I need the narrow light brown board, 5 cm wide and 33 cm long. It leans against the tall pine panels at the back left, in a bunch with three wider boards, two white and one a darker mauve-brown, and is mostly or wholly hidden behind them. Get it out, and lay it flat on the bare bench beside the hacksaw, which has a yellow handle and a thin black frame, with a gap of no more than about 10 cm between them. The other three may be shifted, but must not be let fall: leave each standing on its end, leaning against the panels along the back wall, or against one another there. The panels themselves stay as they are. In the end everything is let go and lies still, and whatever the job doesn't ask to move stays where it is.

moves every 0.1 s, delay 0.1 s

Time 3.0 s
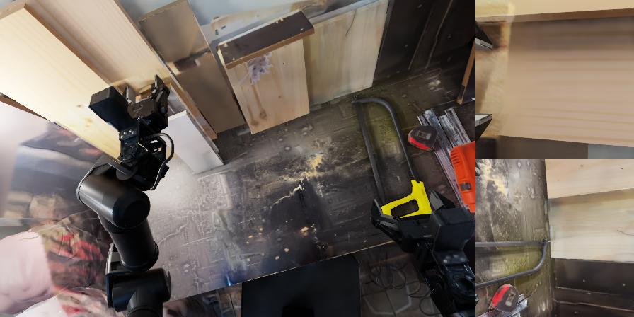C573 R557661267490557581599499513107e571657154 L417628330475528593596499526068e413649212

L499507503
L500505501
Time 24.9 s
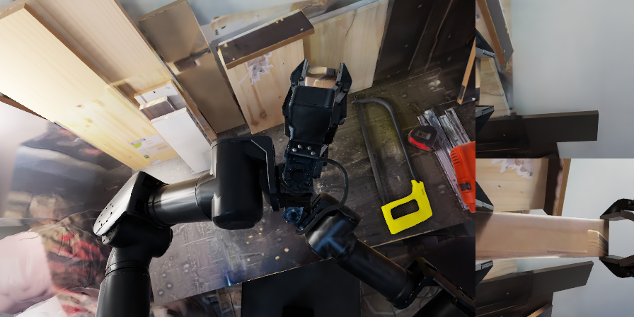C573 R515648308525474593597500474052e566656200 L515608316524521595597500475055e425623245

L500500500500500500534
L501500500500500500515
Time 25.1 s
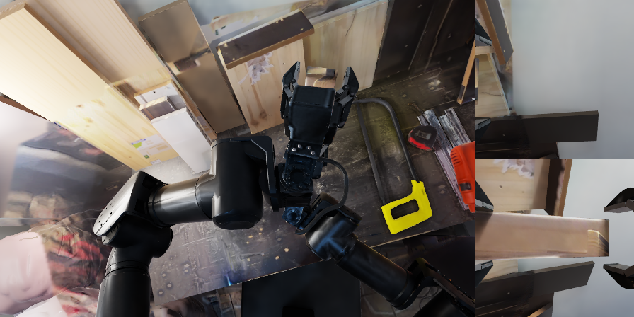C573 R515648308525474593597499474052e566656200 L515608316524521595597500475087e425623245

hold
hold
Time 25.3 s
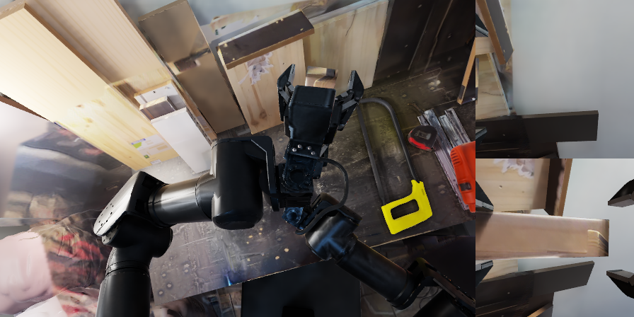C573 R515648308525474593597499474052e566656200 L515607316524521595597500475090e425623245

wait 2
R501503498496499501490 L498497495
R503507496493498501490 L497493490
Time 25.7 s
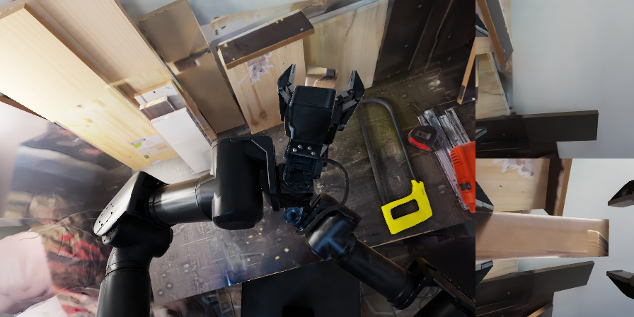C573 R514648307524476594597500475052e566657200 L515607315524521595597500476090e425623245

R507513492488497500490 L490490485
R510517490483496500490 L482489483
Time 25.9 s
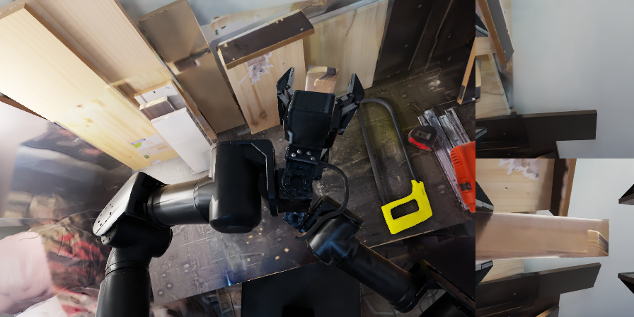C573 R515651306522484596597498477052e569657198 L514605312524521595597500475090e424622245

R511517488482496501490e524497490 L473494489500499500500
R512517489483496501490e523496492 L468500495
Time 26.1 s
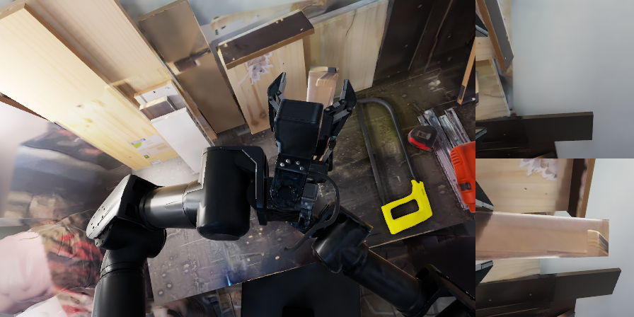C573 R517655304519499598598496481052e573656196 L509603310524520595597500475090e419622243

R512517490484496500490 L465504499499498500500
R512517490483496500490 L466504498e477508484
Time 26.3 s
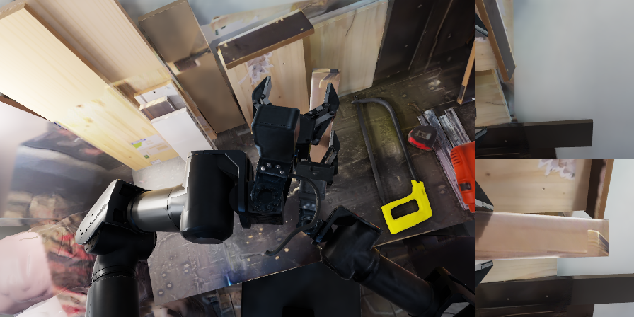C573 R519659302516511598599494484052e577656194 L502604310523521595597500477090e414623241

R512518490483496501490 L467504498500498500500e477508482
R513517491483496501490 L466505498
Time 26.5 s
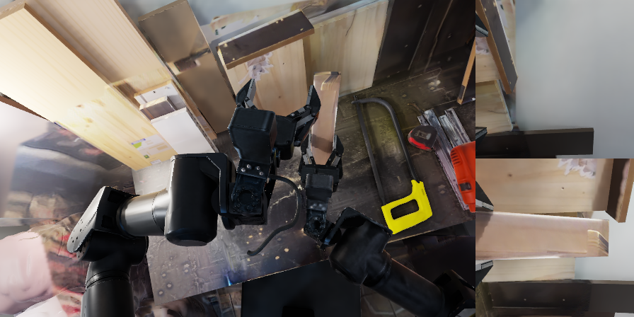C573 R521663299513524596599494488052e580655193 L495604309522521595598500478090e409623238

R514520491483496500490 L466504498500498500500
R514519492484496500490 L465504498499497500500
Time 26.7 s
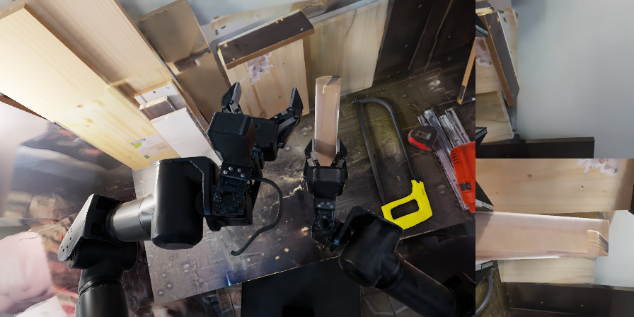C573 R523668297509536593599493493052e582654193 L488605309520521596598500479090e403623234

R514521493483496500490 L466504498
R514521493483496501490 L466504498
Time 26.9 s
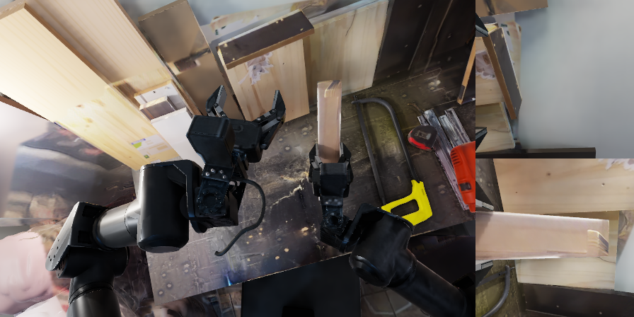C573 R525673295506549587600493498052e584653193 L482605309519521596598500480090e398622230

R515521495484497501490e501499502 L479503499
R515523495483497500490e498500504 L493502499e498504495
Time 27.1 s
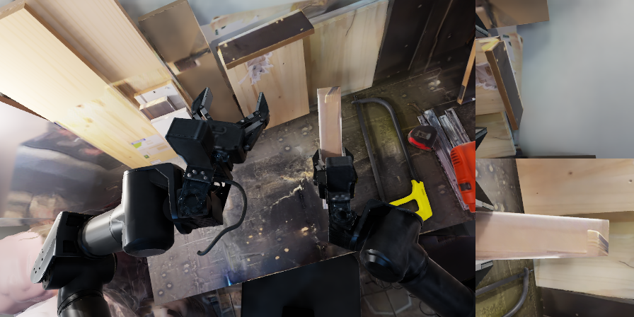C573 R528677293503559581600493501052e585653193 L476606309518521596598500481090e394622228

R514527494482497500490 L501501499e504506499
R514528495483497500490
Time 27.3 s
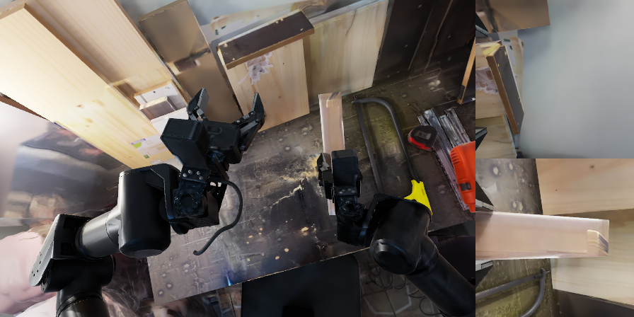C573 R529684291500569572600494506052e585653194 L476606309519521596598500481090e394622227

R514529497484497500490
R513531497484497501490
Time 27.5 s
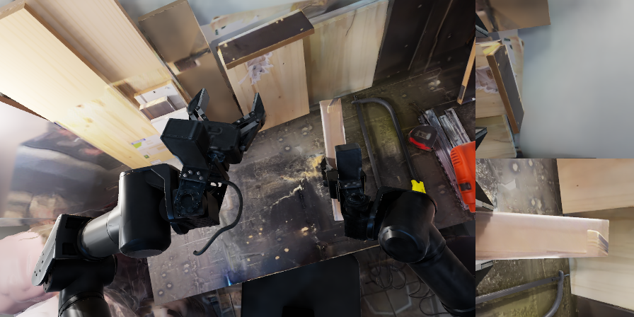C573 R532690289498578563600496509052e585652197 L476606309519521596598500481090e394623227

R511531498486497501490
R510527500488498500490
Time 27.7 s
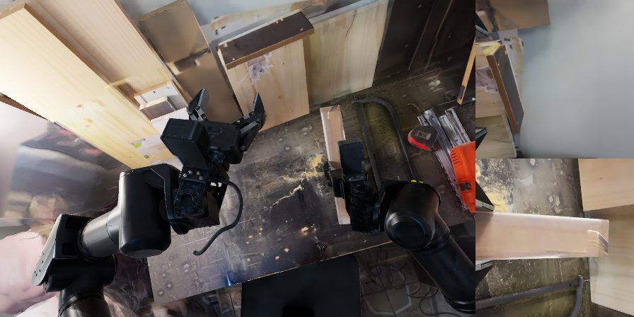C573 R534696289496584555599498511052e585651199 L476606309519521596598500481090e394623227

R507520500491498500490
R504516501495499500490
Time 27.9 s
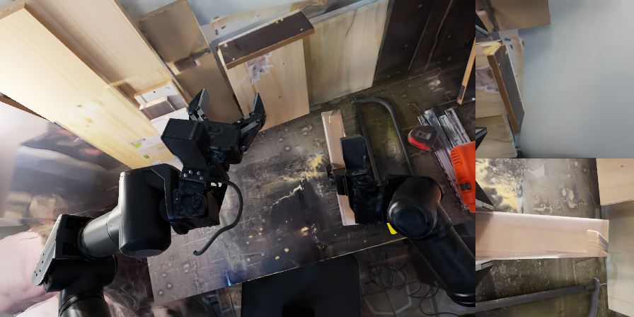C573 R536701288495587548599499513052e585650201 L476606309519522596598500481090e394623227

R502514500496499500490
R502514499496499500490
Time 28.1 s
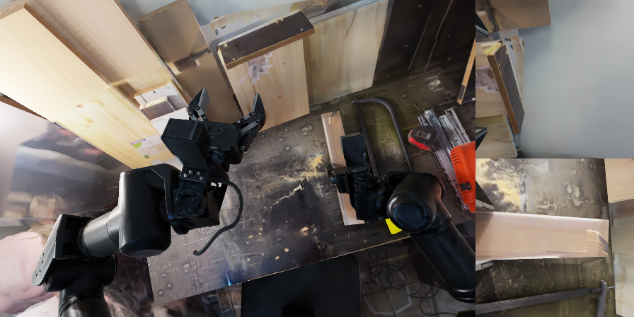C573 R536704288495589546599499514052e585650202 L476606309519522596598500481090e394623227

R501511500497499500490
R501509500497500500490
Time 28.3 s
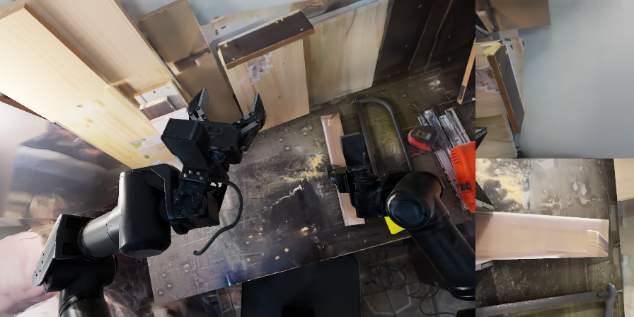C573 R537706288494589544599499514052e585650203 L476606309519522596598500481090e394623227

R501506499
R500505500
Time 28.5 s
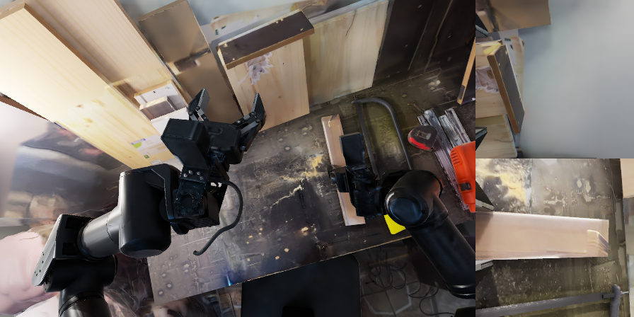C573 R537707288494590543599499514052e584650203 L476606309519522596598500481090e394623227

R500506500
R500507500
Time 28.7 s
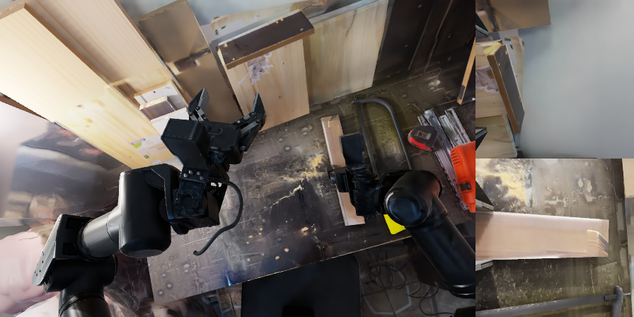C573 R537708288494590543599500514052e584650203 L476606309519522596598500481090e394623227

R500507499
R501505499
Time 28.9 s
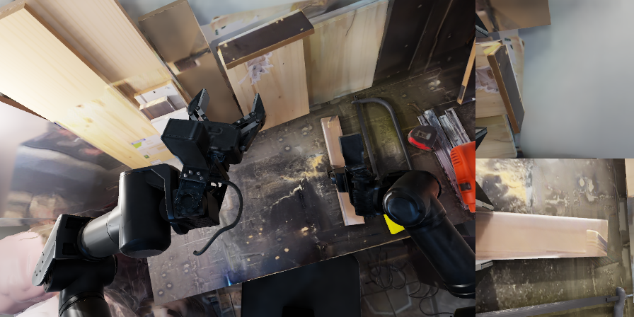C573 R536709289494590543599500514052e584650203 L476606309519522596598500481090e394623227

R501504499
R501503498
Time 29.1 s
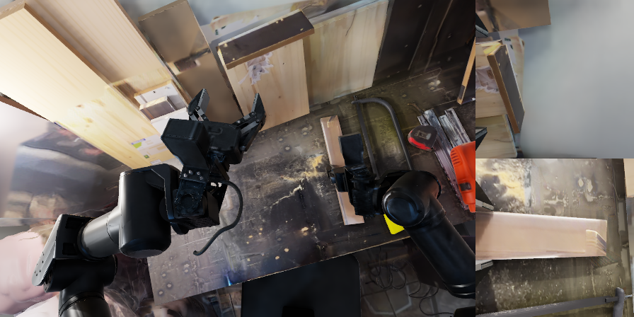C573 R536709289494590543599500514052e584650203 L476606309519522596598500481090e394623227

R501503498
R501504498
R502504498
R501503498
R501503498
R501503498
R501503498499500500529
